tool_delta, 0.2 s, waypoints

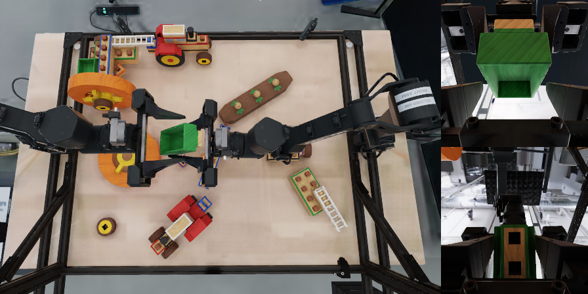R -98 542 117, -98 -19 -1, 0 3 -100, 52. L -81 491 116, 100 -7 0, 0 -4 100, 79. Camera 805, 0 98 20, 100 0 0

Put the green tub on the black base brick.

R500500500500500500459 L500500505500500500501
